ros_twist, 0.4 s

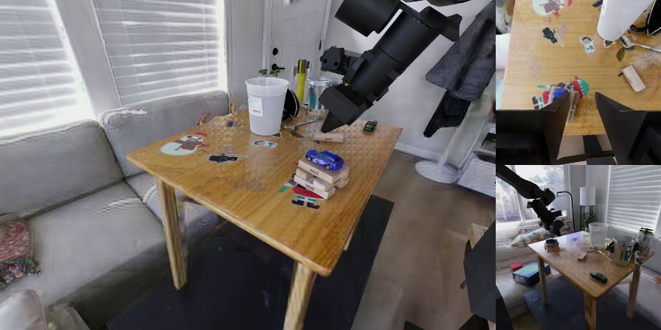R 406 81 104, 48 -6 -88, -9 -100 2, 38. Camera 306 515 264, 48 -71 -52, -83 -56 0

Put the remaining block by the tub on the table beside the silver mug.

twist: {linear: {x: 0.039, y: -0.152, z: -0.064}, angular: {x: -0.01, y: 0.14, z: 0.46}}
gripper: {position: 0.039}
